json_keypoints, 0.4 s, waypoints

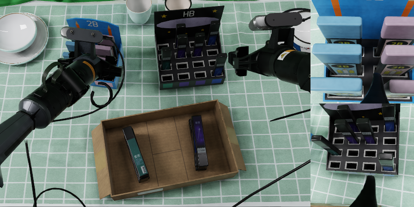R 392 -191 208, 57 31 -76, 22 -95 -21, 71. L 427 149 126, 66 -9 -74, -14 -99 0, 55. Camera 4 -2 851, 39 2 -92, 1 -100 -1
{"right": {"points": [323.7, -227.7, 299.1, 382.3, -147.9, 217.5, 402.6, -234.1, 198.1]}, "left": {"points": [347.3, 160.0, 215.6, 421.4, 111.9, 126.2, 432.0, 185.6, 126.4]}}

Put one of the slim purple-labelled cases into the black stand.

{"right": {"points": [314.7, -204.0, 303.2, 378.8, -134.4, 217.9, 395.3, -217.2, 205.5]}, "left": {"points": [326.5, 161.1, 263.1, 399.1, 111.4, 173.1, 408.1, 186.1, 170.7]}}
